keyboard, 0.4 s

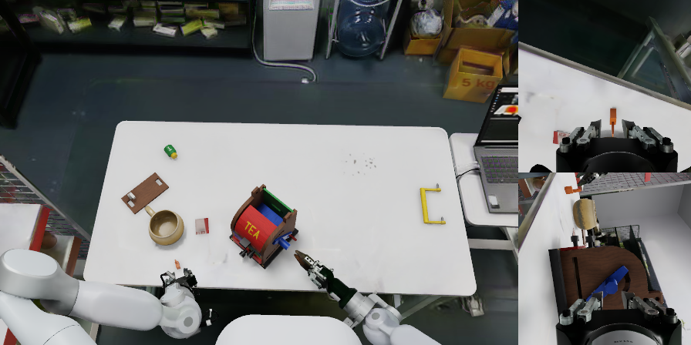R 89 1233 371, -73 0 68, 7 -99 8, 27. L -261 1286 336, -20 80 57, -93 3 -37, 31. Camera 1338, -2 89 46, 100 2 0

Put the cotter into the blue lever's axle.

L> a4 f1 s1 q1 j1
